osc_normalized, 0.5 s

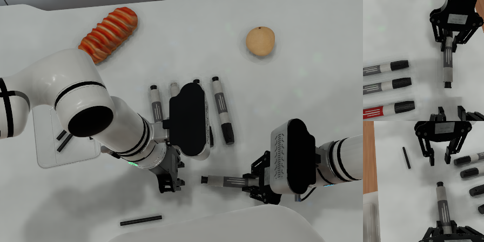R 250 -118 49, 11 49 -86, 98 -21 0, 18. L 276 7 70, -4 -29 -96, -100 9 1, 28. Camera 97 22 774, 36 -4 -93, -11 -99 0

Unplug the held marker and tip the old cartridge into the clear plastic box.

[0.001, 0.002, -0.001, 0.000, 0.000, 0.000, 1.00, -0.017, -0.072, -0.054, 0.039, -0.008, -0.126, 0.13]
